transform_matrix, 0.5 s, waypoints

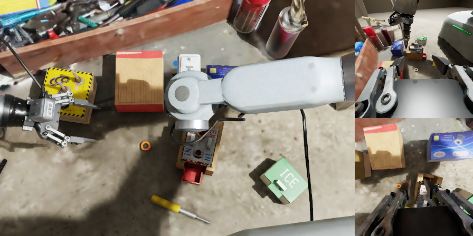R 394 12 151, 18 0 -98, -13 -99 -2, 37. L 365 213 249, -15 -89 -42, -99 17 -1, 71. Camera 110 67 1177, 26 -3 -97, -13 -99 0
right matrix: 0.974 -0.134 0.181 0.394 -0.136 -0.991 -0.003 0.012 0.180 -0.022 -0.983 0.151; gripper: 0.037
left matrix: -0.077 -0.985 -0.154 0.365 -0.412 0.172 -0.895 0.213 0.908 -0.006 -0.419 0.249; gripper: 0.071

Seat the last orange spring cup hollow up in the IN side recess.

right matrix: 0.958 0.148 0.245 0.406 0.136 -0.989 0.062 0.057 0.251 -0.026 -0.968 0.109; gripper: 0.038
left matrix: -0.078 -0.985 -0.155 0.364 -0.412 0.174 -0.895 0.213 0.908 -0.006 -0.419 0.249; gripper: 0.070
